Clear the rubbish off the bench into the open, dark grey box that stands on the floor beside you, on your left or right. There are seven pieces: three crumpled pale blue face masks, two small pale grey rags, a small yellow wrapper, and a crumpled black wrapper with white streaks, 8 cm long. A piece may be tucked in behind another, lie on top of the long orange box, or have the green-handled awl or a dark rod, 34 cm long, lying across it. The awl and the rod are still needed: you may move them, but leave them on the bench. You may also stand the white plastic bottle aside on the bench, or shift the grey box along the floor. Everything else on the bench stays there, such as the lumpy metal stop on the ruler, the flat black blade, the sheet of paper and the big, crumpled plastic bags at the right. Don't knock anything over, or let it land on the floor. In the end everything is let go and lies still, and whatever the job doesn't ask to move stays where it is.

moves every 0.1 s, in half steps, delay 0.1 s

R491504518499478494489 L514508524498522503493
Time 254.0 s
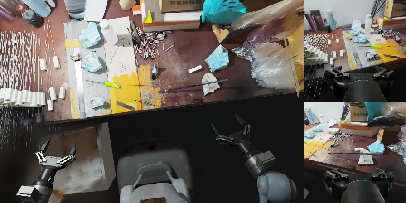C585 R578700253467562571591502541104e604649110 L413699229505558581600502492103e446663091

R482506539497458490489 L529514548493542505493
R483510560497444485476 L536522571489556507485
R480514568495436483482e662458673 L544530586487566507488e279484606
R481516569492434481472e649434699 L540532588483562509488e286466637
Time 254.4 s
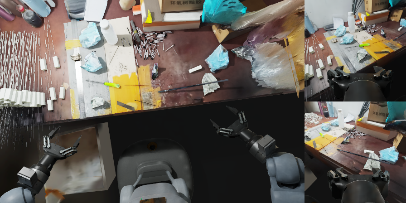C585 R571701262447567552567496574080e625644133 L423702243534564569588504453089e419662104

R484518566489434479481 L535532581477552510494
R487514566493442479476 L528522565478534508500
R489512560496454482484 L516516551483518509500
R500510536497474488490 L511510524492508504500
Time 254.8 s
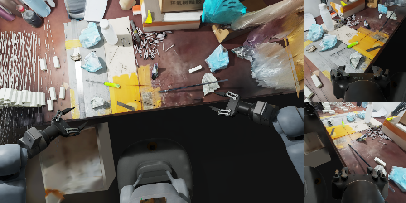C585 R564704273440577522528495596051e644630169 L430708255545576547572500431083e390655128

R509506530499482489500 L500500510e478472515
R497506523499482492500 Le480470502
R493500541501474488500e471590553 L497502498
R482502552501466488500 L500502497
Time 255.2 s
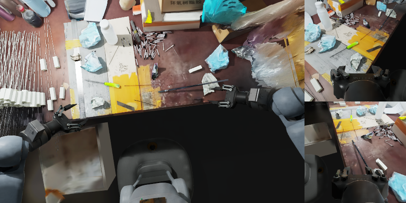C585 R566707277445582511511494599049e643628187 L430708257546576547571500430083e385651133

R476500563503466487500 L501500498
R481496556504472488500 L500500500e483474502
R483498545505478491500 Le479466504
R493500525502490494500e488496534
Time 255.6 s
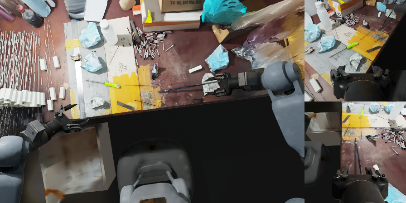C585 R562707287451587501488492599049e635642200 L429708257545576547571500430083e384650133

R498498509e503486512
R506500502
R503500502
hold
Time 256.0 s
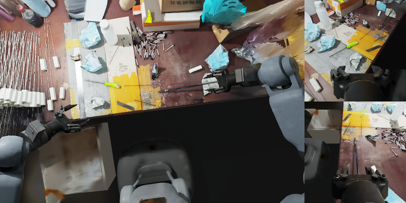C585 R561707288452588501487492599049e634642204 L430708257546576546571500430083e383648133

hold
hold
hold
hold
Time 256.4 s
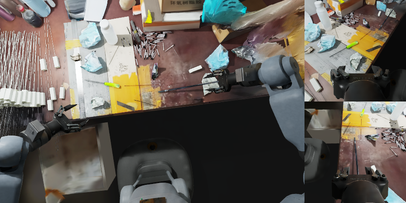C585 R561707288452588501487492599049e634643204 L430708257546576546571500430083e383649135

hold
R486526499 L521514524
R470552499 L542526551
R459568493 L551538561
R460570496e484522510 L549548561e512540568
R464562497e486516512 L533562542e510528549
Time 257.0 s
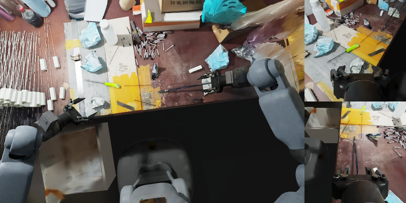C585 R555719289452588501487492599049e631647205 L439716267545576546571500430083e385655143

R468552498 L519568525
R482528501502500501460 L510568513
R493512499499500502460 L509558512
R500504500500500500464 L499528507499500502479
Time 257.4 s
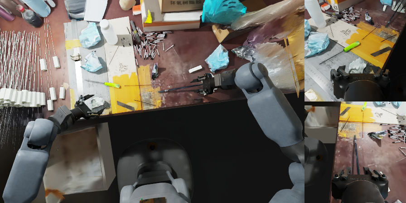C585 R551726288451587501487492599018e629649207 L442730271546576546571500430083e387660148

R496502502500500500483 L496502502499500502479
R496504499500500500494 L496490502502500501464e486482502
R496504499500500500494e503490505 L498492499500500500475e485480503
R503476500500500500494e513476503 L500494500500500500464
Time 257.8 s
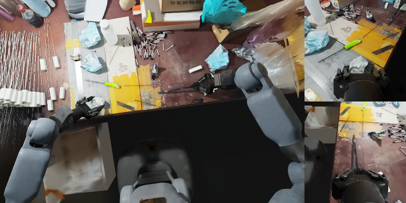C585 R549727288451587501487492599007e629648207 L442730270545577546571500430046e387660149

R513446500 L500494503503500500475
R495422496502500504494 L500494503502500501484
R476414489502500507494 L500496500500500500494e488484506
R462442483502498507494 L498468499501502498495e479468501
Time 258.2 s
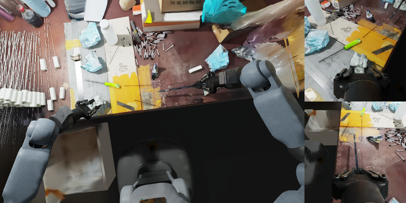C585 R549714287449586501488492599007e632644207 L442730270545576546572500430026e385657149

R454470484501498508494 L491442495502502501495
R470492487 L485418493503502500505
R488498496 L484410485504502498500
Re505488504 L477432484504502498500
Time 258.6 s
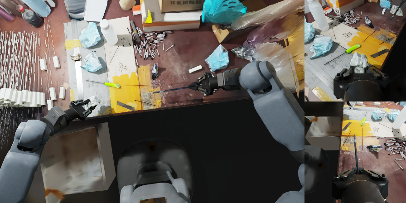C585 R544710285446584500488492599007e632643206 L438715268546575547571500430025e380648147

Re505484504 L478456483e472436483
L486482489e481454492
L495496496
L507500498
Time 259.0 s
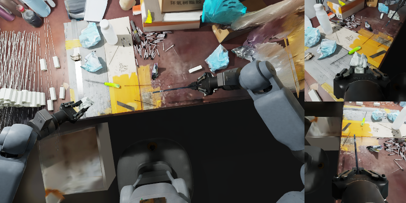C585 R544710285446584501488492599007e633642207 L435710266547575547571500429025e376640145

L504498501
hold
hold
hold
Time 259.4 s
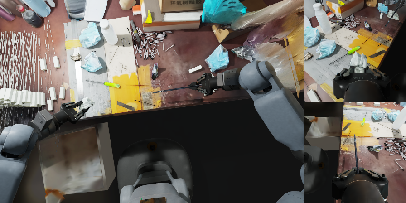C585 R544710285446584500488492599007e633642207 L435710266547575547571500429025e376638144

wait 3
R467500487500500503505 L467486484503500500500
R435502477499502507500 L436472468
R403514462496500512500 L400480447498496503500
R394524457496500515500 L388492432493492502500
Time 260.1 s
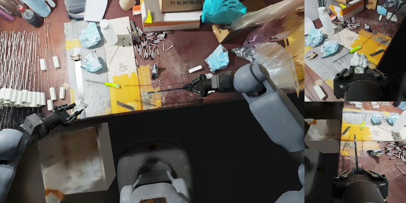C585 R533710282442582501490491599007e631645207 L425705261547573549571501430025e375630136

R408544461496500512500 L398510400488492503500e536522399
R431562468495502509500 L408518377486492502500e556552381
R458572482496504505500 L443524371486492499500
R477576487 L466522374487494500500
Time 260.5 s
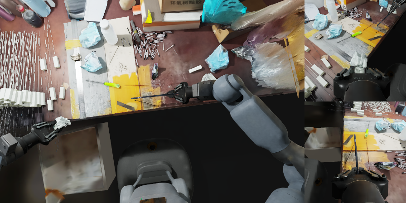C585 R517721276437577501492492599007e626654207 L407707238544578544574496433025e382630118

R489566494e479536488 L487530368487496500500
R494558495e480532490 L496532369487496500500
R498530499499502502533 L501536369487496500500
R503510500500502500533 L500538370489496501500
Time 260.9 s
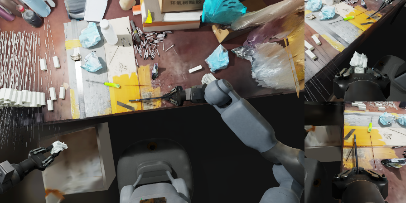C585 R515731275436577501492493599015e622659206 L405714211543582539576490436025e396630099

R503500500500500500524 L499550375486496502500
R502498501500500500507 L498560379485494503500
R510464500 L495578389486494504500
R517428501 L491594399485492506500
